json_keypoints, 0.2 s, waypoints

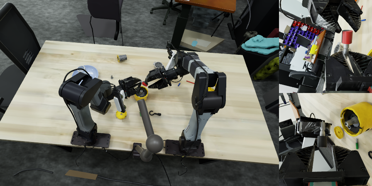R 293 -32 160, -19 86 -47, -5 -48 -87, 40. L 304 18 137, 53 -85 -1, -39 -23 -89, 11. Camera -170 -8 846, 50 3 -87, 9 -100 2
{"right": {"points": [315.5, -135.5, 215.7, 294.1, -17.5, 185.7, 291.2, -46.3, 133.6]}, "left": {"points": [241.0, 120.0, 138.8, 298.1, 14.5, 123.4, 310.2, 21.5, 151.3]}}

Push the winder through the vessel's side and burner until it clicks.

{"right": {"points": [307.2, -128.9, 211.0, 287.1, -11.2, 179.2, 282.4, -40.6, 128.1]}, "left": {"points": [240.7, 120.1, 138.6, 299.0, 15.3, 125.8, 308.7, 20.9, 148.3]}}
